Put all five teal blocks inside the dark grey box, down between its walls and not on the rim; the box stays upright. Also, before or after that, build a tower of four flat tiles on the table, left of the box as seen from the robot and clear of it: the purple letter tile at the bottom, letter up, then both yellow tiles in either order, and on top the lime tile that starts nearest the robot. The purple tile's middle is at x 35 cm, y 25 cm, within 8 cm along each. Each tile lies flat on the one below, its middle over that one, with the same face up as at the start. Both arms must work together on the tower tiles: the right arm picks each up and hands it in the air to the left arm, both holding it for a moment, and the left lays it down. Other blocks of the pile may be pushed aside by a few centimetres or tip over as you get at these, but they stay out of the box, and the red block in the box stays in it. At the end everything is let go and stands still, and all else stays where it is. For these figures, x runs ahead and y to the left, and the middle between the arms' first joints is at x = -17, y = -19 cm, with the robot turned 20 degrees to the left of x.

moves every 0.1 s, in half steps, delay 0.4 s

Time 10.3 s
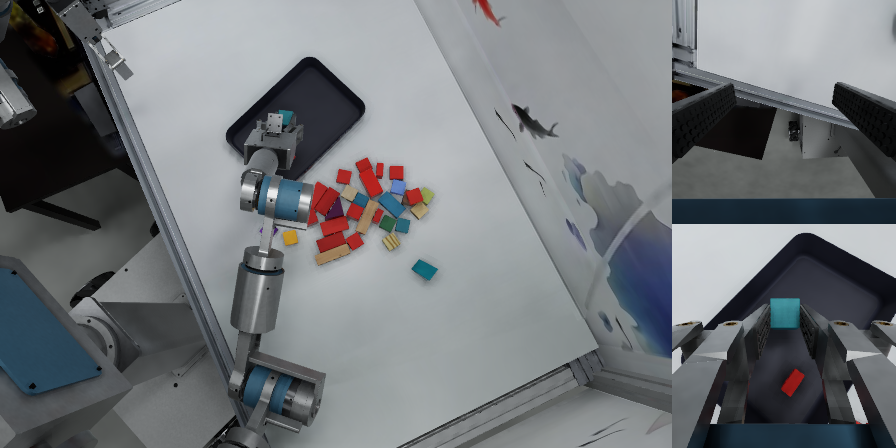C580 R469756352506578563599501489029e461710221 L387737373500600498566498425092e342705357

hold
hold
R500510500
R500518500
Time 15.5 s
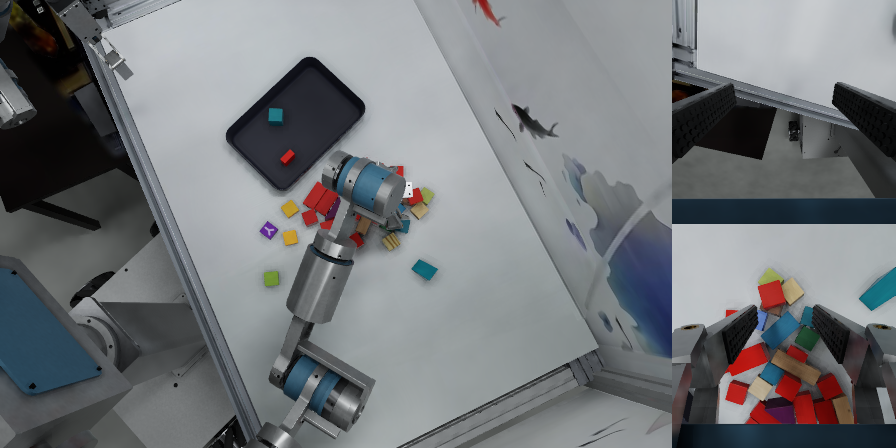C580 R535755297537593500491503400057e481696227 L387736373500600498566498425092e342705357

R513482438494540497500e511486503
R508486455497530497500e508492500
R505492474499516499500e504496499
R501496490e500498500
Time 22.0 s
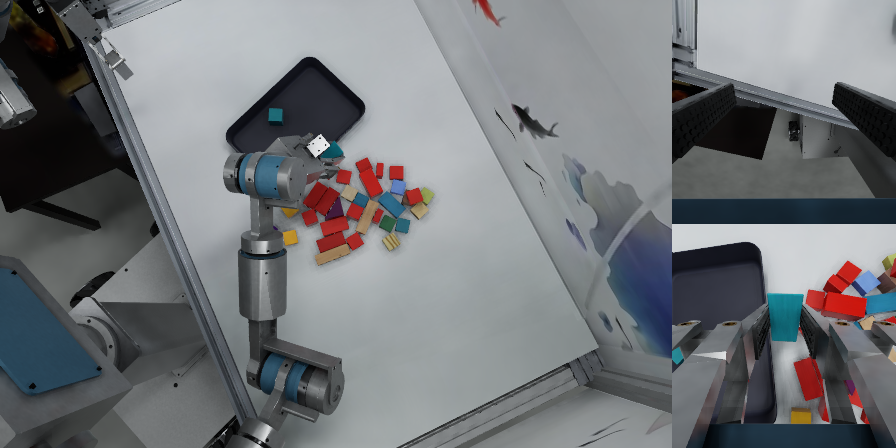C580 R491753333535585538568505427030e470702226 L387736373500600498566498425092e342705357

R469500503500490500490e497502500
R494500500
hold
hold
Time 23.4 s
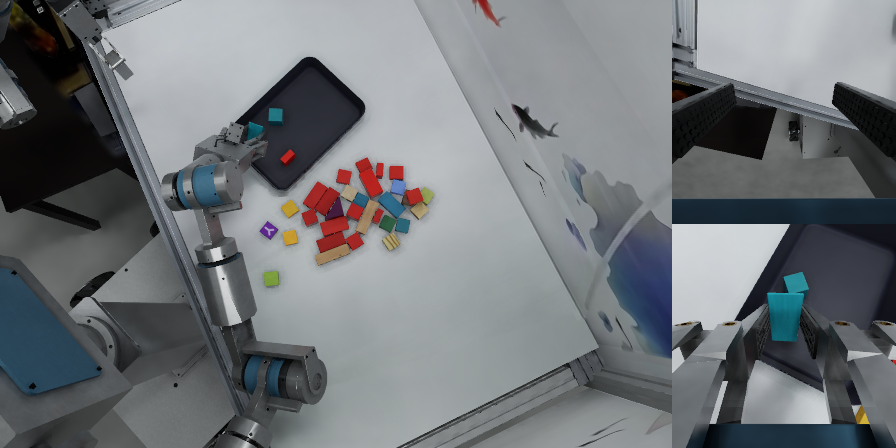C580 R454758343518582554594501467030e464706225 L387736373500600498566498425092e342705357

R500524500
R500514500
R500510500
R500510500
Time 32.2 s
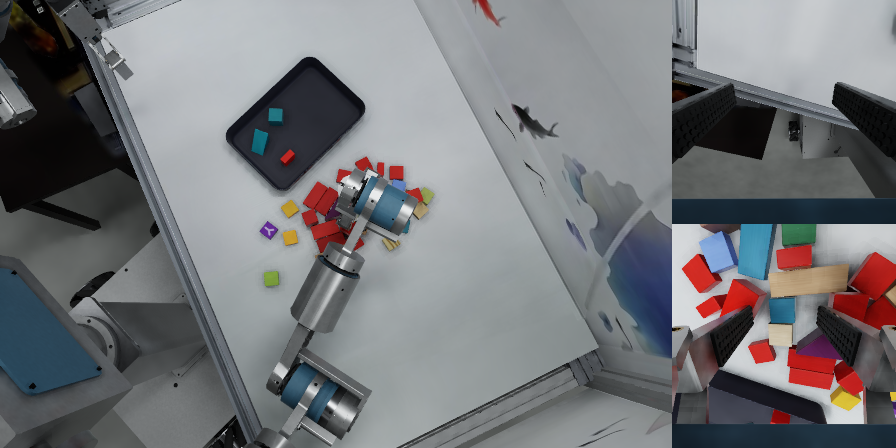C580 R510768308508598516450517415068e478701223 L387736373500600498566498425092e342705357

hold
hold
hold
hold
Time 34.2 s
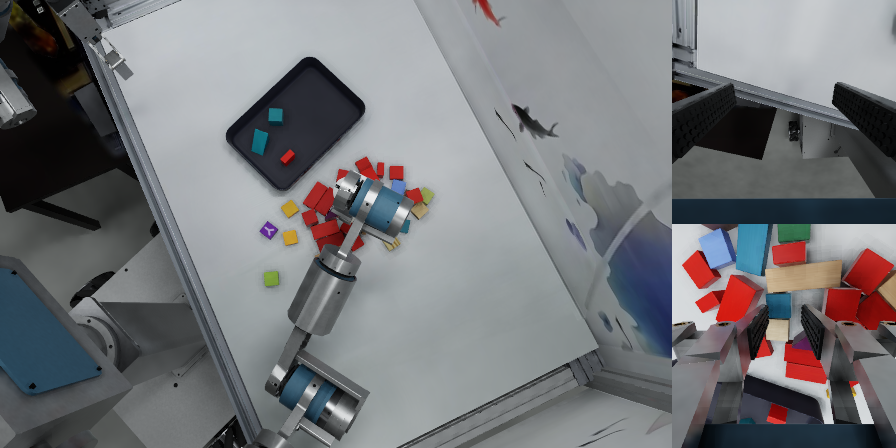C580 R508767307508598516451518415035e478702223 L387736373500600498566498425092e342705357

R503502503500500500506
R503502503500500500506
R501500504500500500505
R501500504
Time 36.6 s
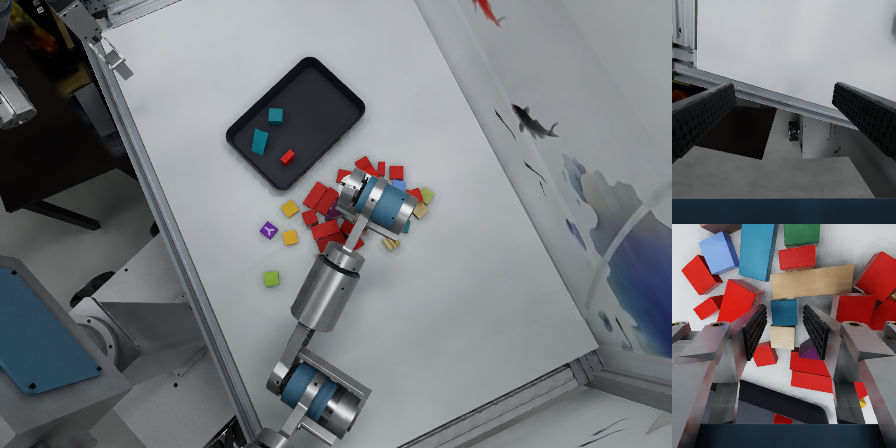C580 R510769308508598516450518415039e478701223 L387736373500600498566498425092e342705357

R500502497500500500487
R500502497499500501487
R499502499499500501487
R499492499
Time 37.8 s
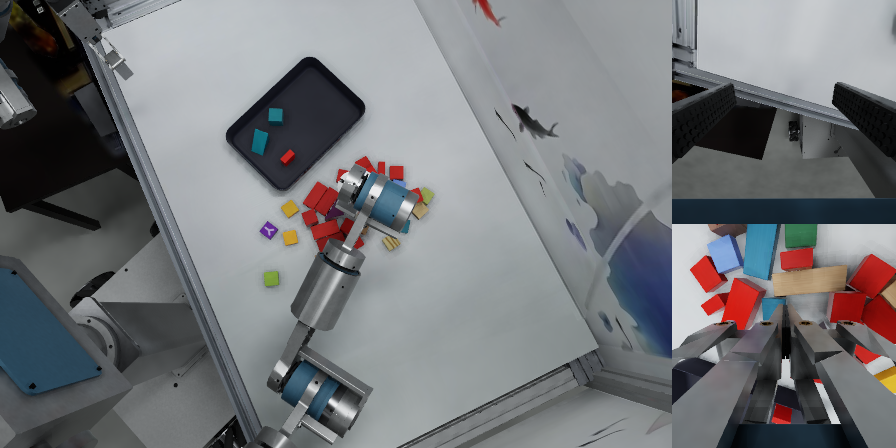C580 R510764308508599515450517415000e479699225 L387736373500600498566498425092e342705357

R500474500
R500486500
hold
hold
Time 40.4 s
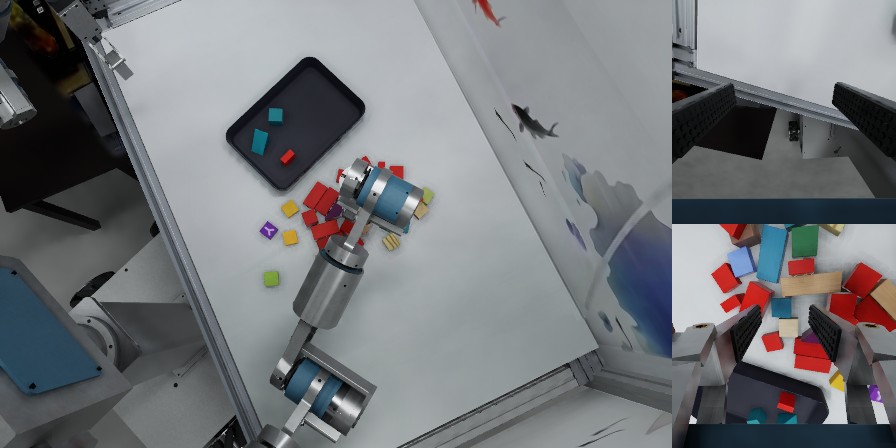C580 R511759308508598516450518415046e480697226 L387736373500600498566498425092e342705357

R500514500500500500495
R500514500
R500514500
R500514500
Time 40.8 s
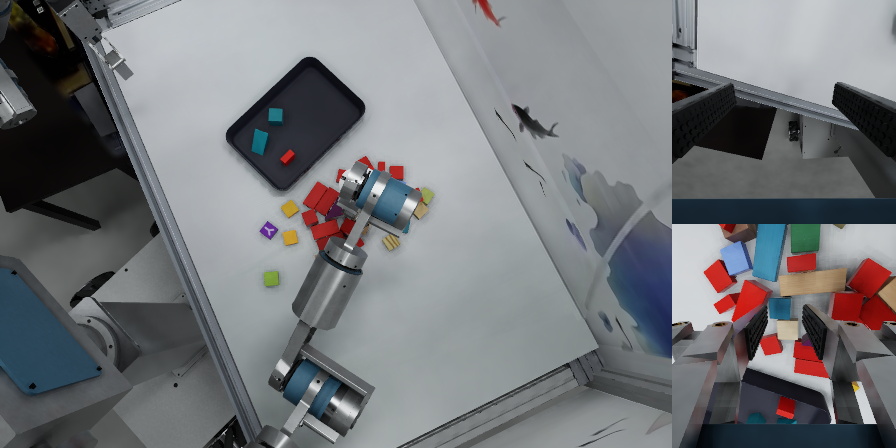C580 R510763308508598516450518415033e479698225 L387736373500600498566498425092e342705357

R500510500
R500508500
R500508500
R500510500
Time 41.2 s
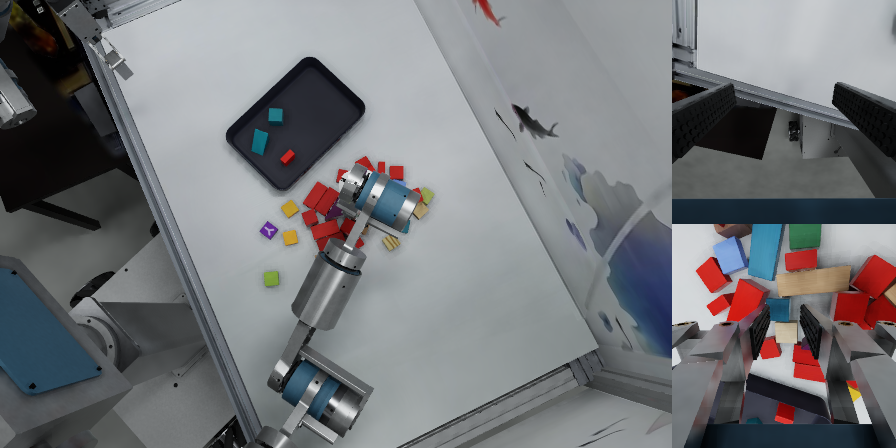C580 R510765309508598516450518415032e479699224 L387736373500600498566498425092e342705357

R500508500
R501504501500498500504
R503504506
R503502506
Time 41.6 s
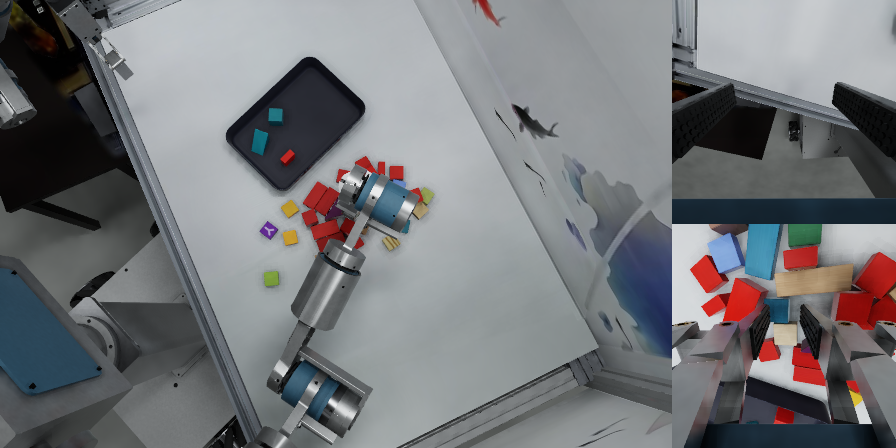C580 R510767309508598516450518415032e479700224 L387736373500600498566498425092e342705357

R501502504
R501502504499500499507
R503500506500500500507
R503498506500500500505
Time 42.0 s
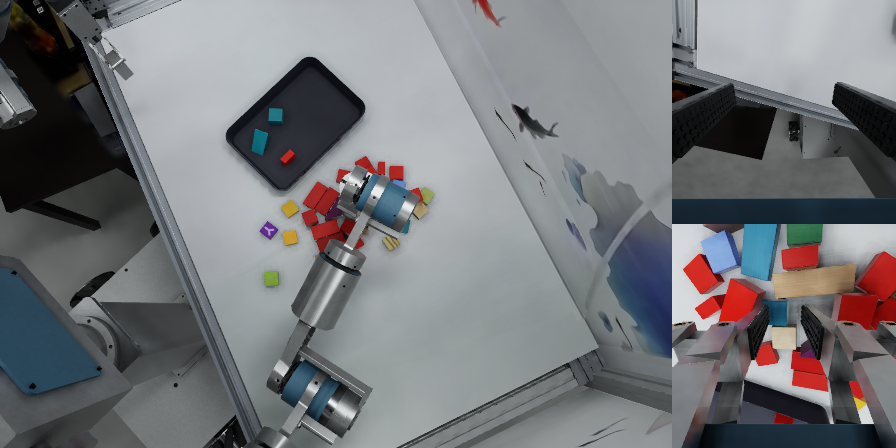C580 R510769309508598516450517415035e479700224 L387736373500600498566498425092e342705357

R503502503
R501502504
R501500504
R501500504500500500506
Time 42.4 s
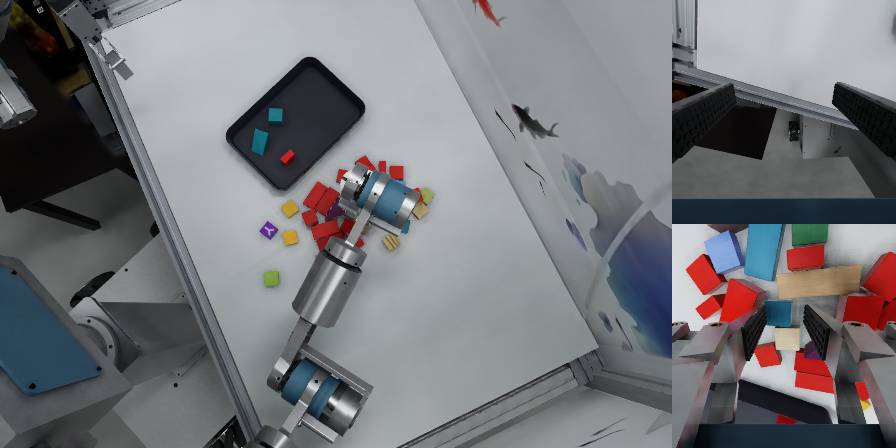C580 R511769309508599515450517415040e479699225 L387736373500600498566498425092e342705357

R501500504500500500506
R503500503
R504500504
R503502506
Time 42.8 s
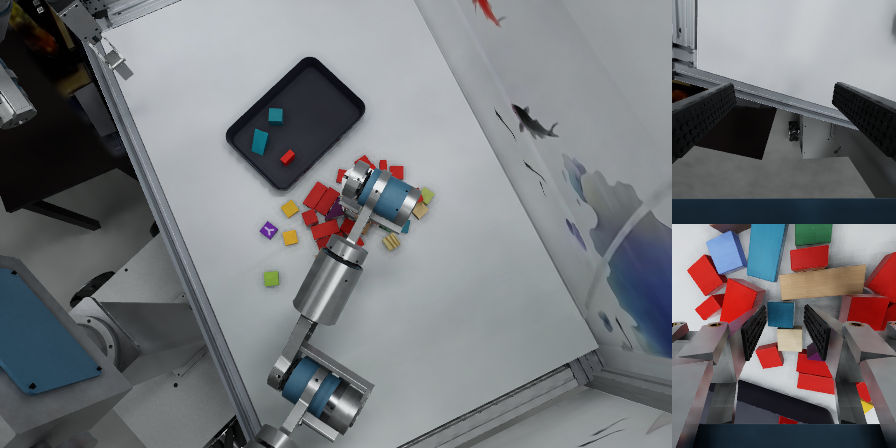C580 R511769310508599515450517415042e479698226 L387736373500600498566498425092e342705357

R501500504
hold
hold
hold
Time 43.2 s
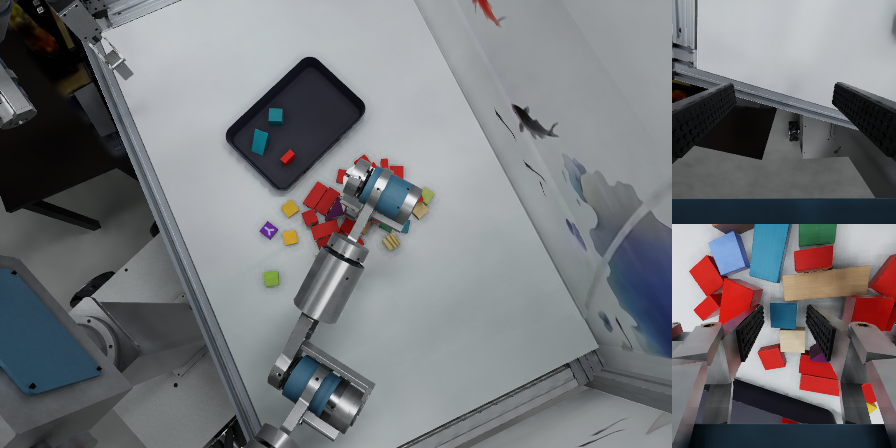C580 R512770311508599515450517415045e479697226 L387736373500600498566498425092e342705357

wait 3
R499502499500500500495
R499504499500500500495
R497504500
R497502500
R496504499
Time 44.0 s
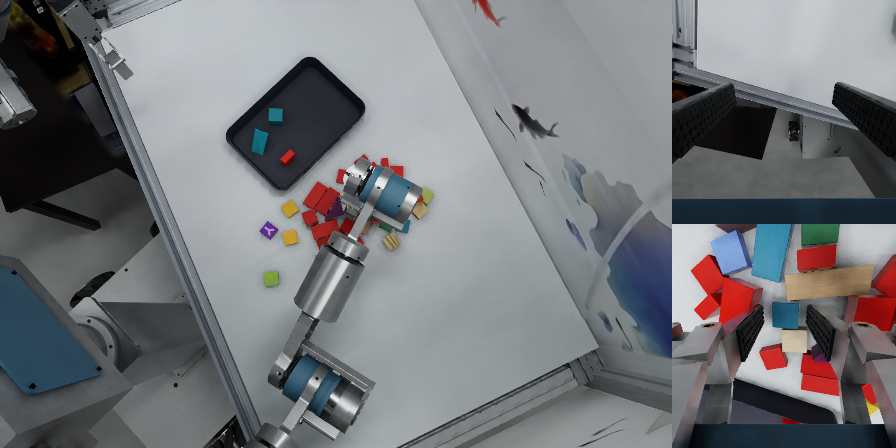C580 R512770311508599515450517415045e479697226 L387736373500600498566498425092e342705357

R497506497
R500506500
R500504500
R500504500
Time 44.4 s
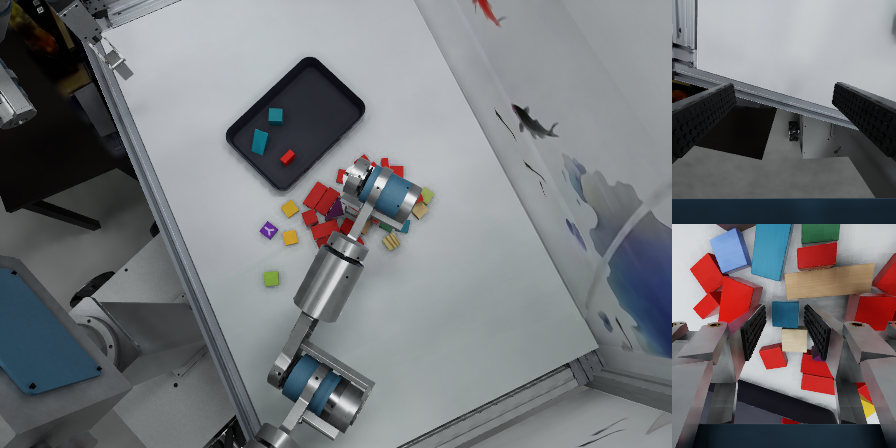C580 R512770311508599515450517415041e479697226 L387736373500600498566498425092e342705357

R500504500
hold
hold
hold
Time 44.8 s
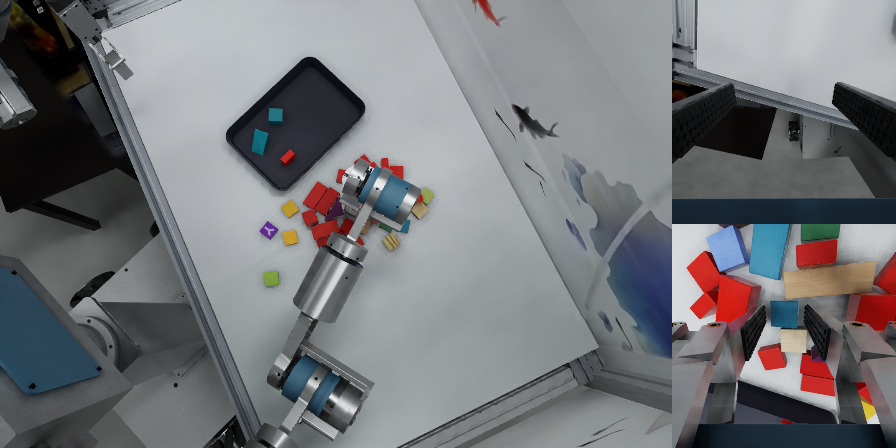C580 R512771311508598515450517415041e479697226 L387736373500600498566498425092e342705357

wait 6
R500500500500500500460
R500502500500500500460
R501500501501500499472
R500500500500500500472
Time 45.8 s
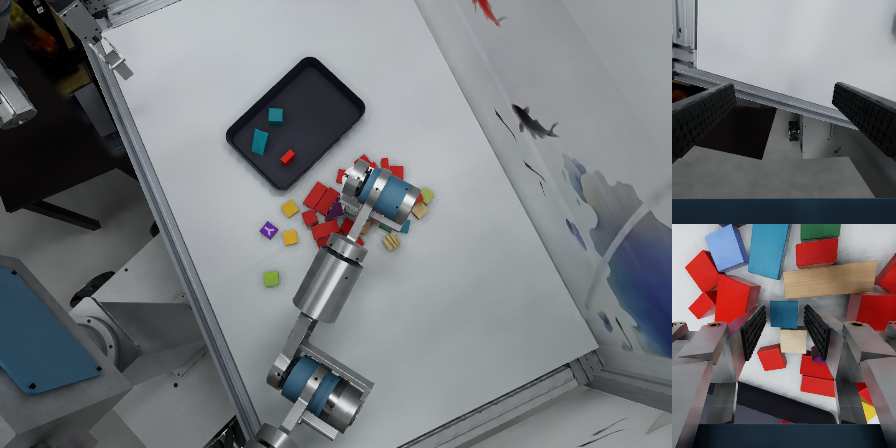C580 R511771311508598515450517415041e479698226 L387736373500600498566498425092e342705357

R499502499500500500472
R500490500
R500480500
R500476500
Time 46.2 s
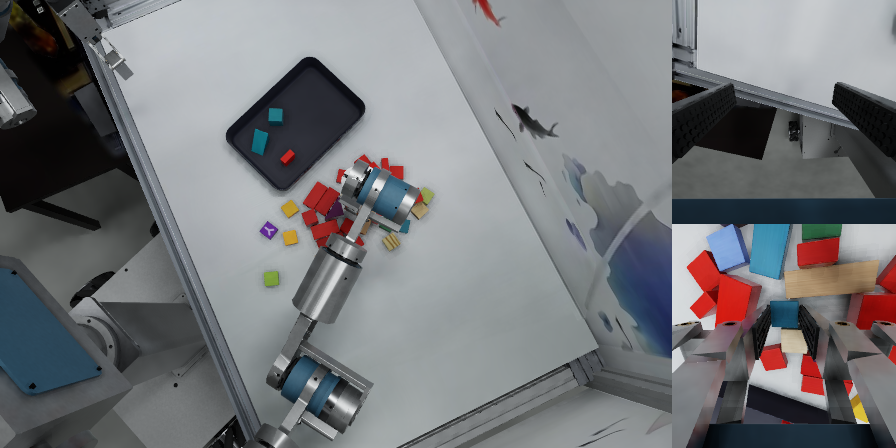C580 R512771311508598516450518415030e479698226 L387736373500600498566498425092e342705357

R500476500
R501476501
R501476501
R500476500
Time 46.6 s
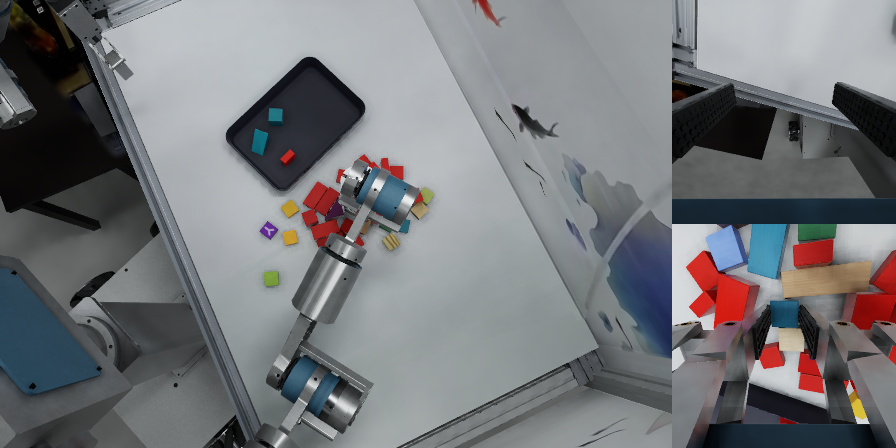C580 R511769311509598515450517415030e479697226 L387736373500600498566498425092e342705357

R500476500
R500476500
R500476500
R501486501
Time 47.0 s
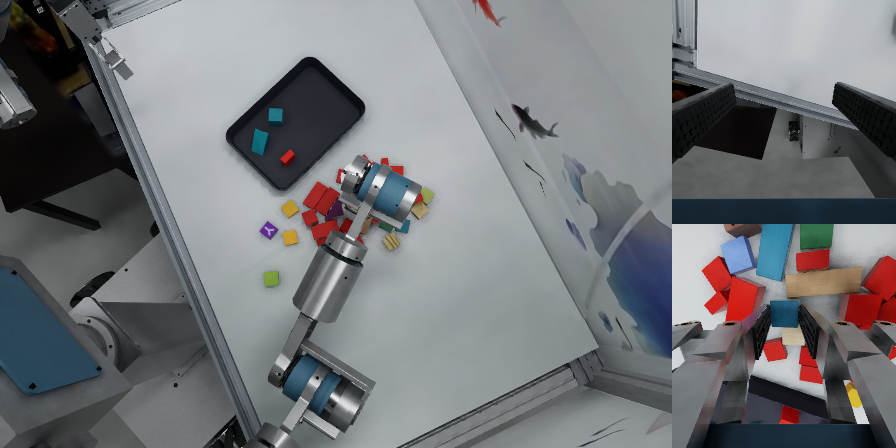C580 R511764311509598515451517415030e480696227 L387736373500600498566498425092e342705357

R500496503
hold
hold
hold
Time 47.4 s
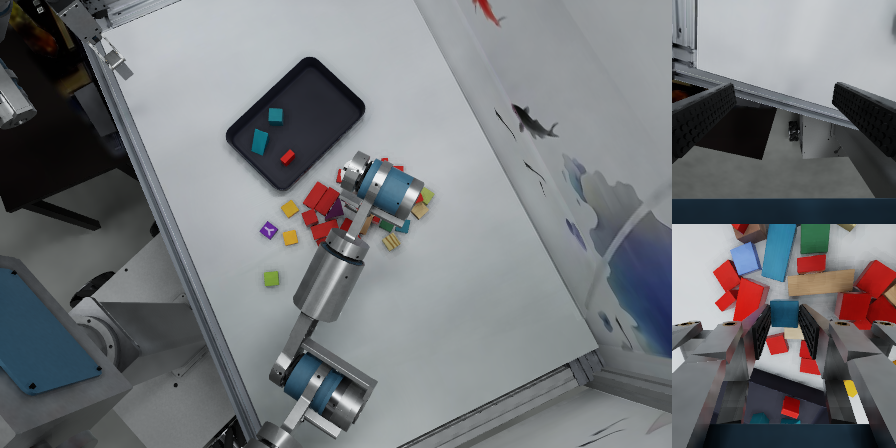C580 R512760311509598515451517415030e480695227 L387736373500600498566498425092e342705357

hold
R499500501500496500490e500500500
R496500510501486493490e496502501
R490498524501472484490e490506502
R484498537501458479490e486506503
R477498547501446473490e482510502
R467496554500438469490e479512502
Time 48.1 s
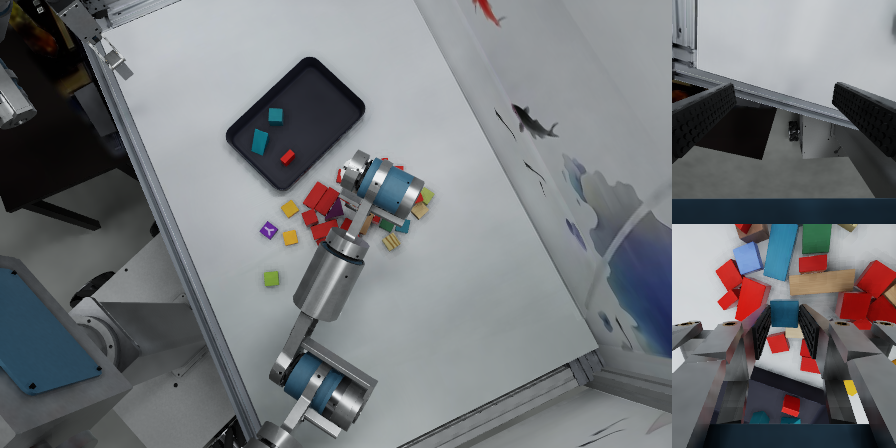C580 R512759312510598516454519413030e480695228 L387736373500600498566498425092e342705357

R456494557500434466490e477514500
R444490560498430465490e477516500
R434492562497428463490e477514500
R427492560498430465490e477514500
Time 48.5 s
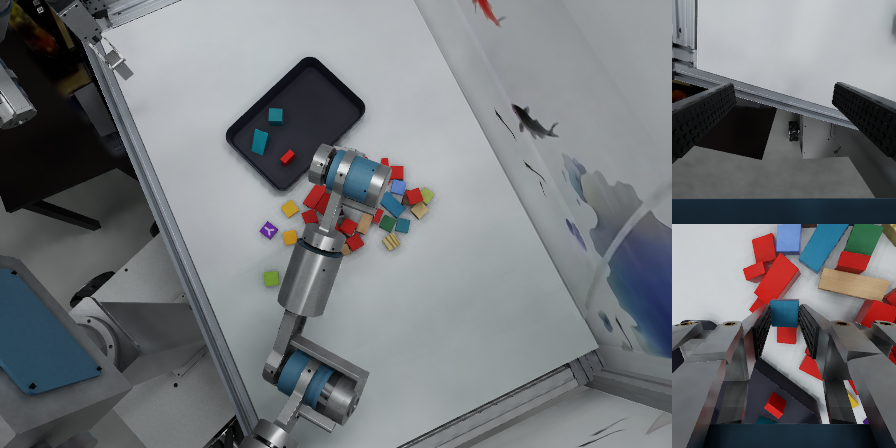C580 R507758321522595522495524403030e476697228 L387736373500600498566498425092e342705357

R424494552497436466490e480514497
R427494543497444469490e482510499
R434496536497452475490e486508497
R448498525498464482490e490508499
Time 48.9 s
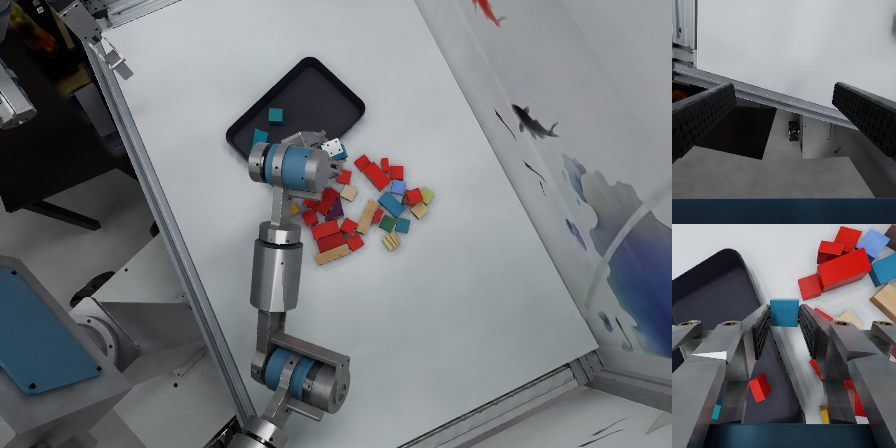C580 R496757333531589534544518412030e472699229 L387736373500600498566498425092e342705357

R469498515500478489490e494506497
R490500504499492496490e499502499
hold
hold
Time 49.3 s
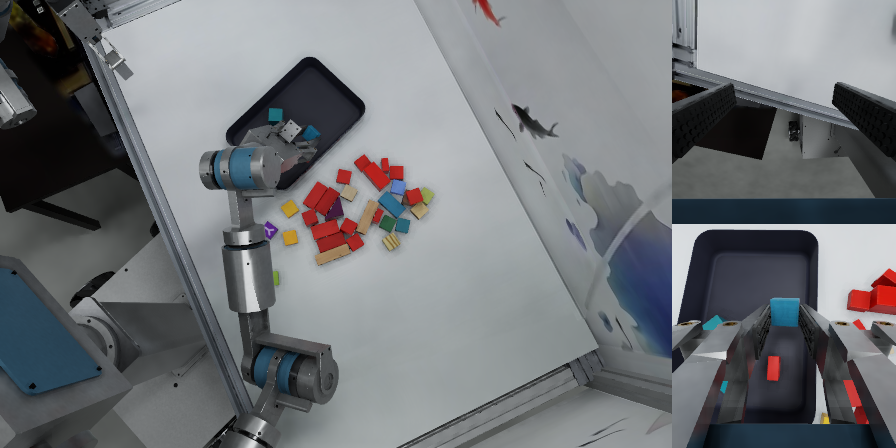C580 R482755341534583544577503436030e469701228 L387736373500600498566498425092e342705357

hold
hold
R499510501
R500520500
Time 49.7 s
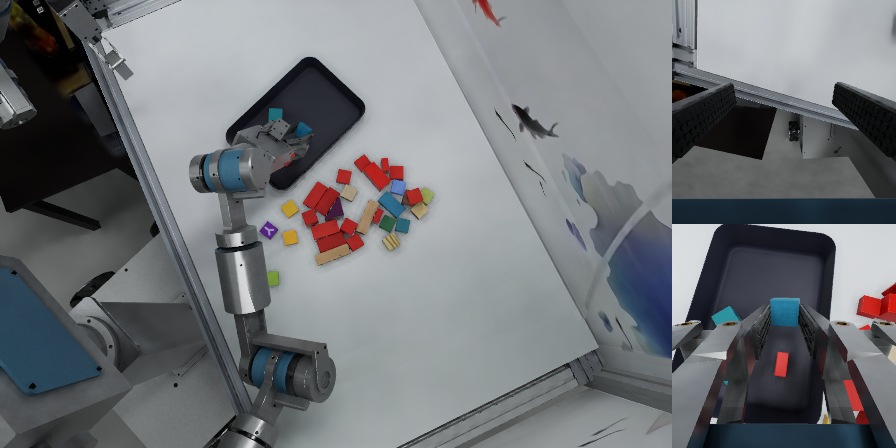C580 R479756343533582546581501441029e468702228 L387736373500600498566498425092e342705357

R500526500
R500526500
R500526500
R501526499
R501526499
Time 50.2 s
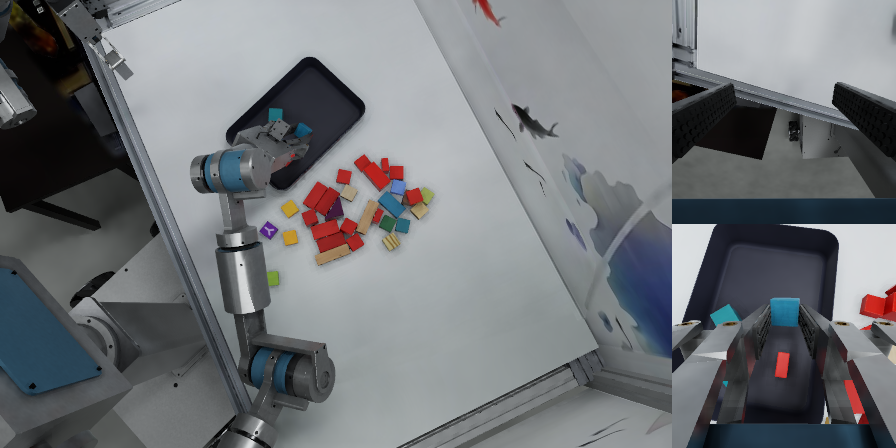C580 R479758343533582546581501441029e468702228 L387736373500600498566498425092e342705357

R500524500
R500514500
R500510500
R500512500
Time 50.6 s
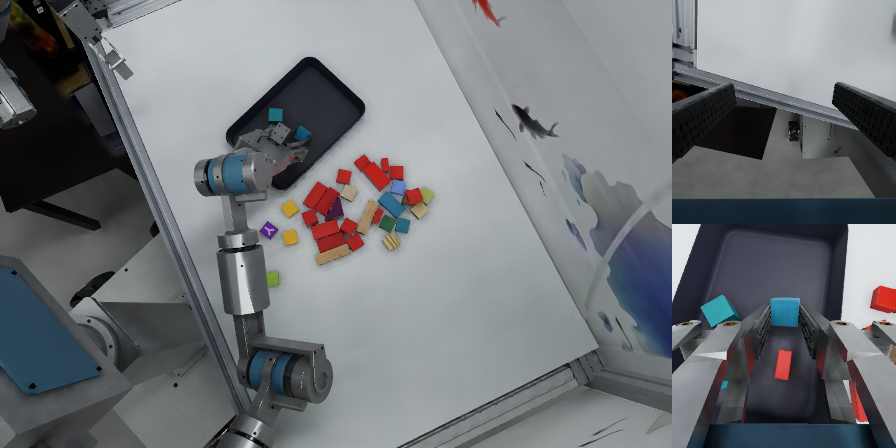C580 R478763343533582547581501442029e467704227 L387736373500600498566498425092e342705357

R501510499500500500516
R501504499500500500516
R500500500500500500515
hold
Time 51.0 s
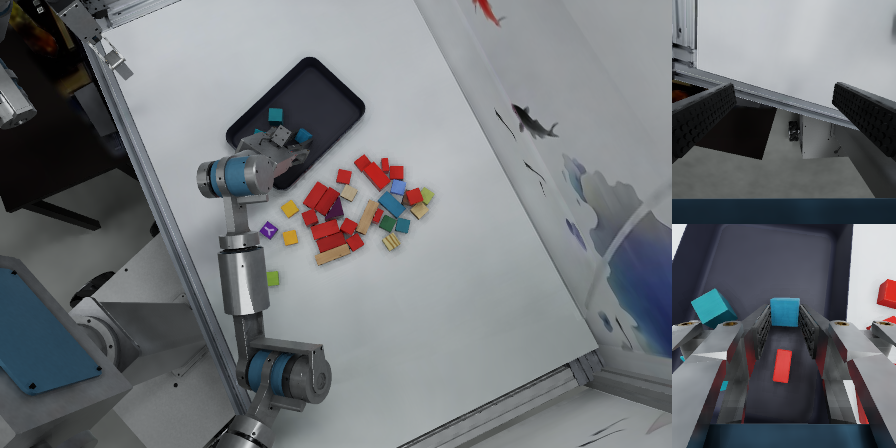C580 R479766343533582546581501442029e466704226 L387736373500600498566498425092e342705357

hold
hold
hold
R500490500
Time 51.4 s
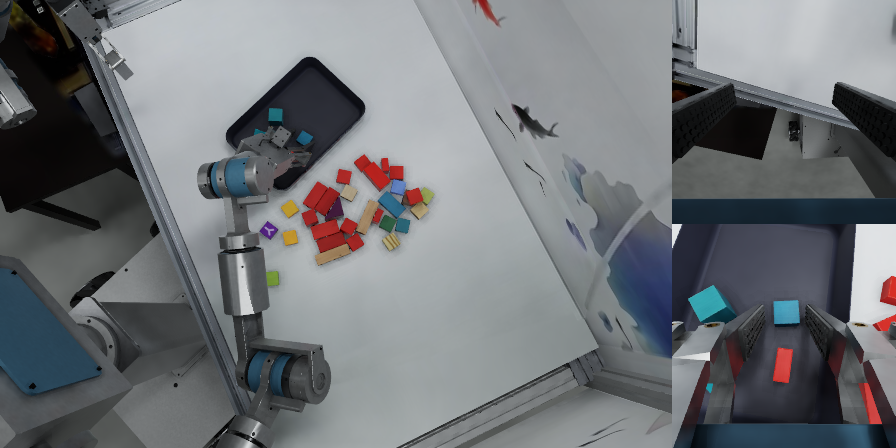C580 R478767343533582546581501442043e466705226 L387736373500600498566498425092e342705357

R500482500
R500478500
R500478500
R500478500
R500478500
R500478500500500500513
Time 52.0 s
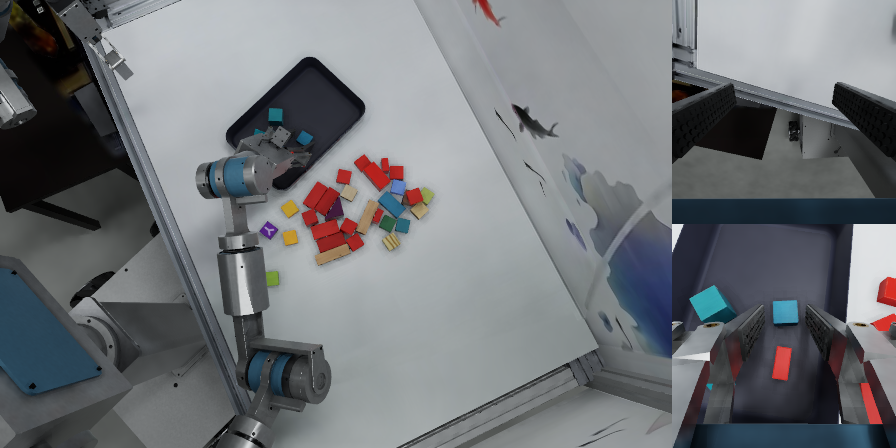C580 R478766342533582546581500442043e466704226 L387736373500600498566498425092e342705357

R500478500500500500513
R500486500500500500509e493502502
R500496500e491504497
hold
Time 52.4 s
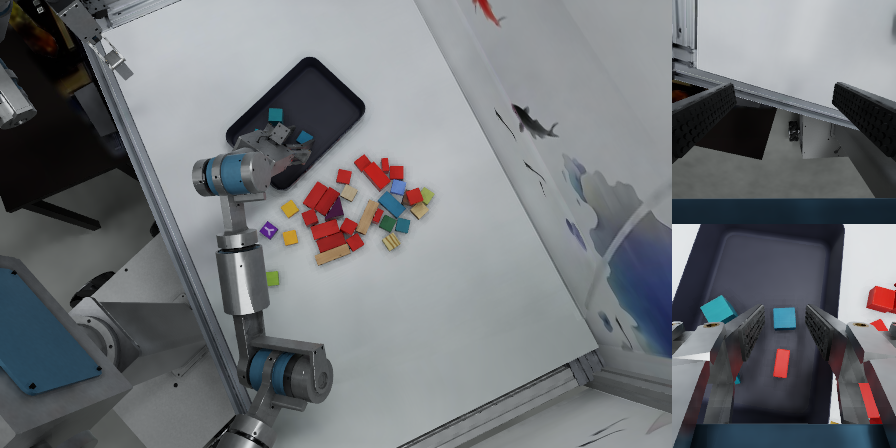C580 R479761342533582546581500441048e467703227 L387736373500600498566498425092e342705357

hold
hold
R521502493500508503500e504500499
R579504468497528511500e521494498
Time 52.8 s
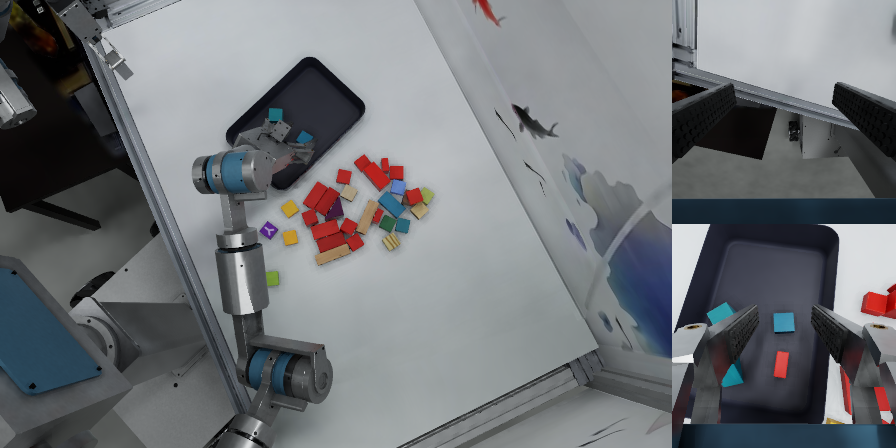C580 R479758343533582546581501441055e467703227 L387736373500600498566498425092e342705357

R643508433495554523500e541486495
R687508397493576533500e558480492
R690506370493588538500e566474489
R673502356494590541500e572470486
R639498357495586543500e570468482
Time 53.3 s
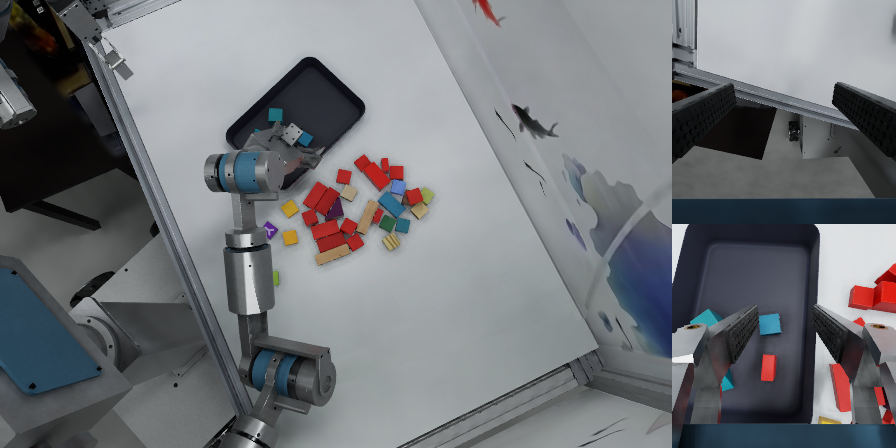C580 R488759338534585540572505430055e469702227 L387736373500600498566498425092e342705357

R599492376496576538500e563470481
R564488406499558530500e549476481
R535490444500532520500e530488487
R512496479500512508500e511496494
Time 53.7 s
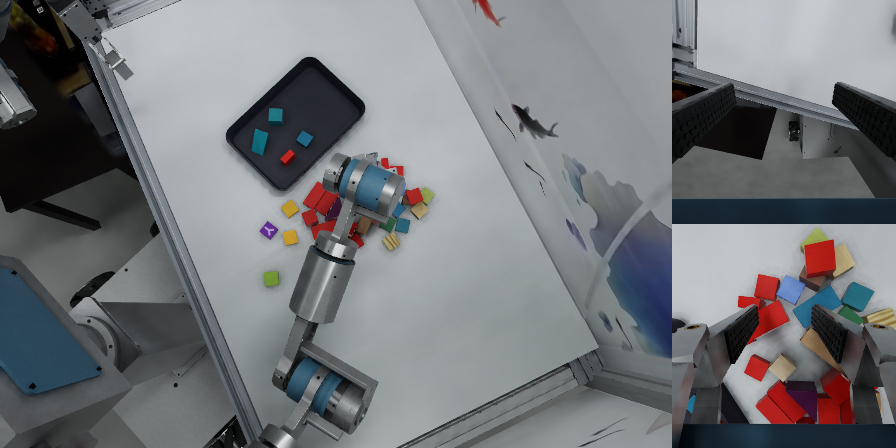C580 R529760307522596514504513401055e484696225 L387736373500600498566498425092e342705357

R501500496
hold
hold
hold
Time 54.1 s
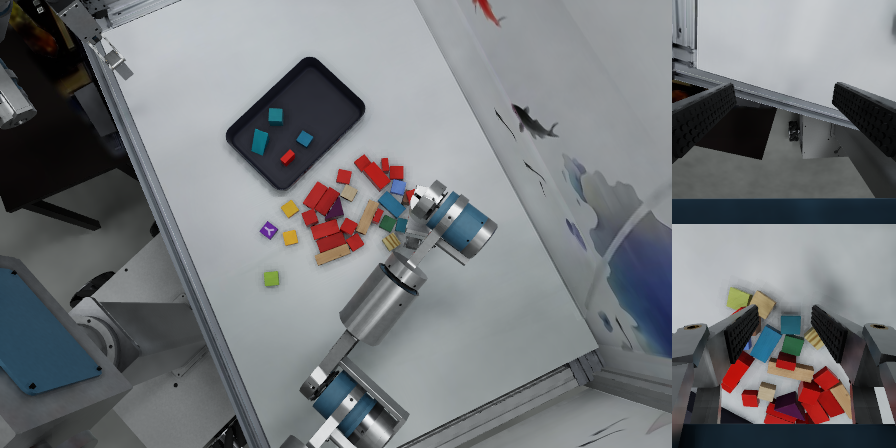C580 R538759294511599508475511404055e492692222 L387736373500600498566498425092e342705357

R503502491500498500480
R505504480500496500480
R505510483500496500478
R504516487500498500491
R500520494500498500495
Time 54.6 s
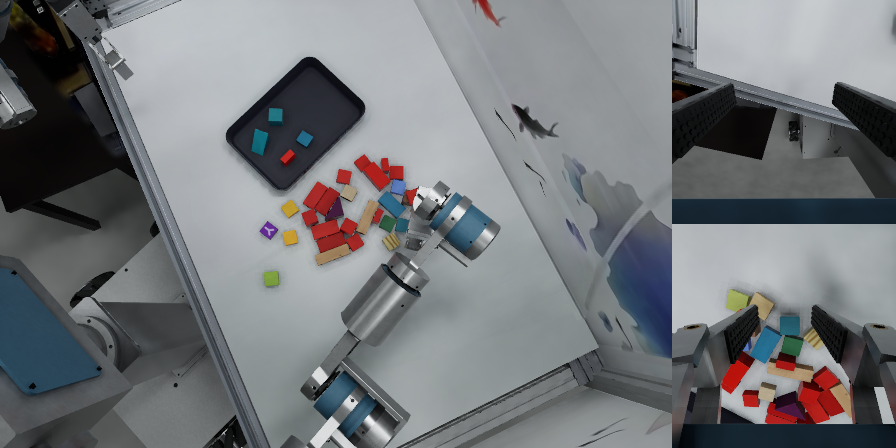C580 R538758293511599508474511404049e492692221 L387736373500600498566498425092e342705357

R500526497
R500526500e484510502
R500526500e483510503
R499516501
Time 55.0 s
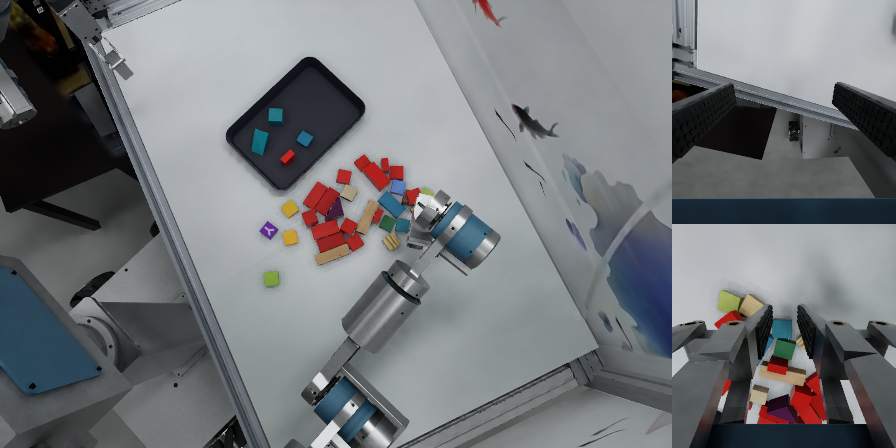C580 R539761291510599508476511403026e492694220 L387736373500600498566498425092e342705357

R499514501
R500518500
R499516499
R499514499
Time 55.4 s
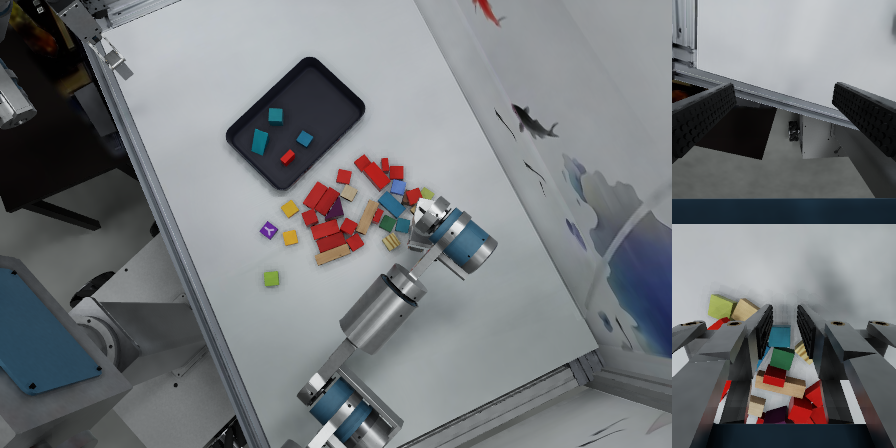C580 R540766290510599508476511403026e491696219 L387736373500600498566498425092e342705357

R500514500
R500512500
R501508501
R501504504
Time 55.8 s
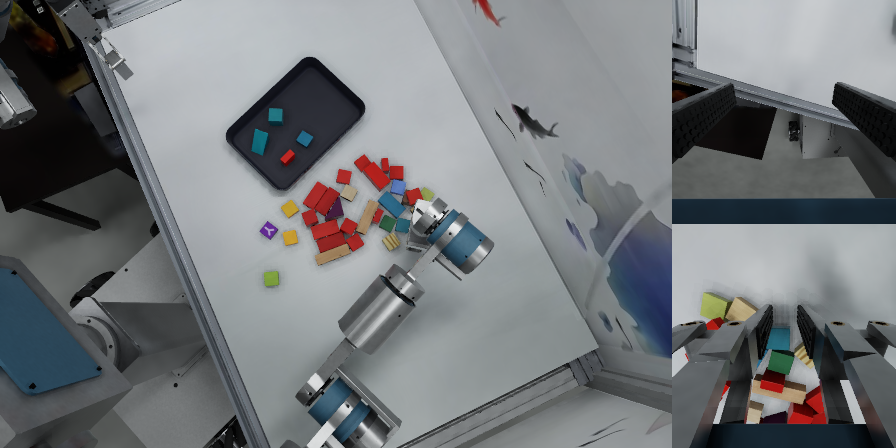C580 R540769290510599509476511403026e490697219 L387736373500600498566498425092e342705357

R502502507500500500510e490496510
R502502507500500500510e489494511
R502500507500502500513
R500500506500500500508
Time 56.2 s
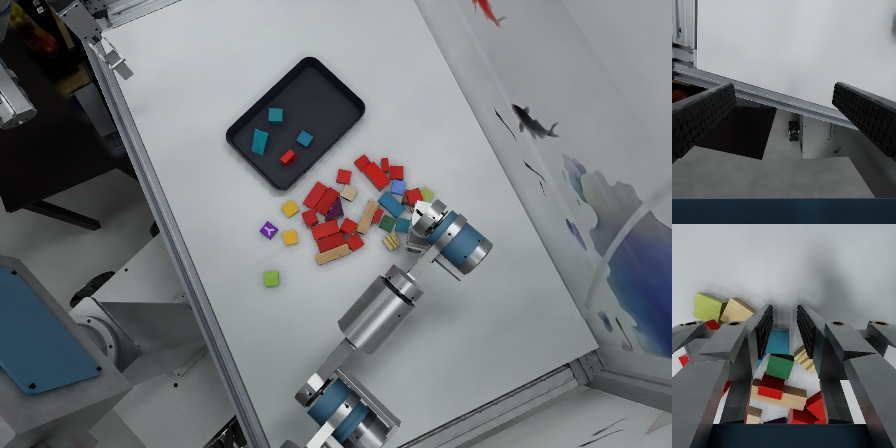C580 R540771290510599508476511403026e489697219 L387736373500600498566498425092e342705357

R497500506500500500507
R493500504
R493500504
R494500503
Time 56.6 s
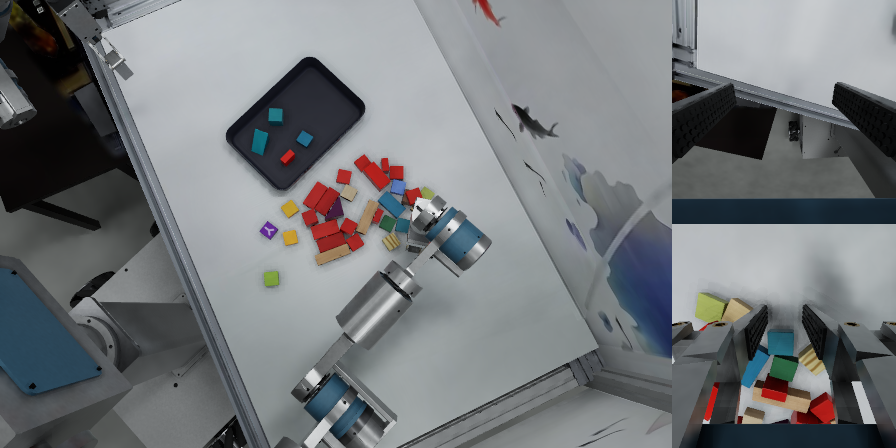C580 R540771292511599508477511403040e488696221 L387736373500600498566498425092e342705357

R493500502
R493500502
R496502501
R496502501
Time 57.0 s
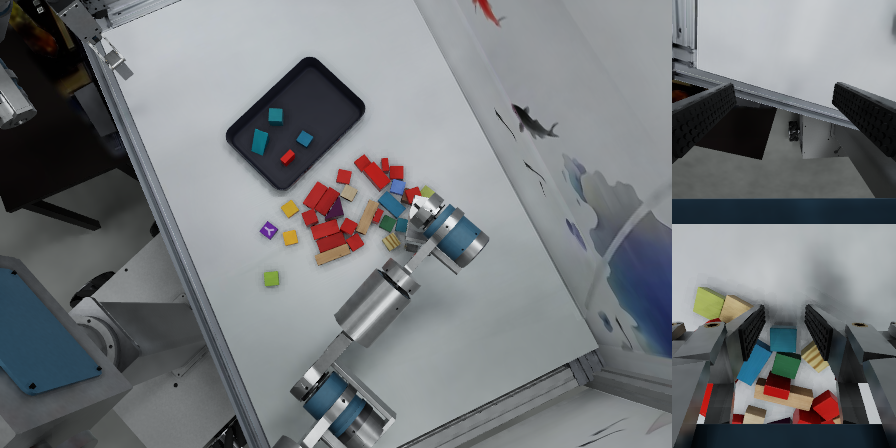C580 R539771292511599508477511403043e488696221 L387736373500600498566498425092e342705357

R493500502
R496500501e487502504
R497500500
R494500500
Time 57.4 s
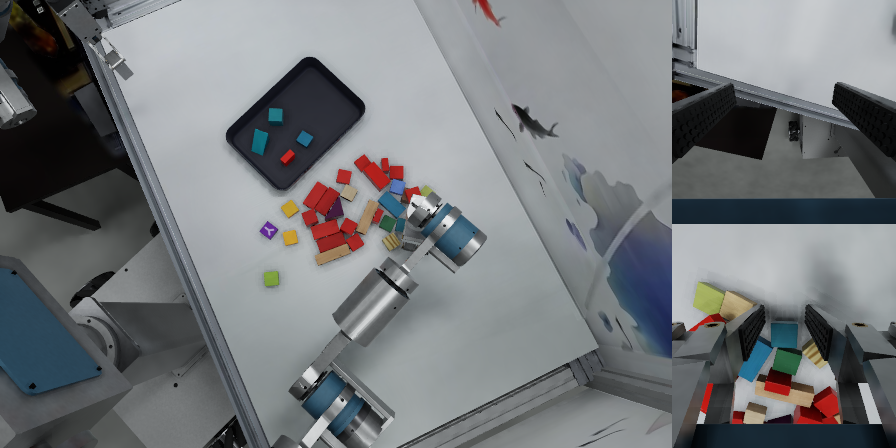C580 R538771293510599508476511403043e487696221 L387736373500600498566498425092e342705357

R496500501
R496500501
R494500500
R494500500
